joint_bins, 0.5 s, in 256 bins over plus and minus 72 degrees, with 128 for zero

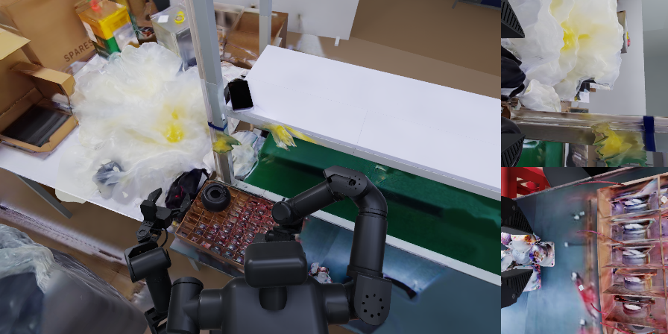R joints -113 -19 127 -122 -167 53 -56, 192 -139 87, -18 -34 -92, 88 -48 1, 45. L joints 3 14 34 -144 7 62 -43, 485 337 250, 93 -26 -26, -28 -96 -3, 108. Camera -156 47 1299, 57 -1 -82, -5 -100 -2

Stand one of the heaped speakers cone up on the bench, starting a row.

142 125 134 131 144 126 131 103 128 128 128 128 128 128 128 255
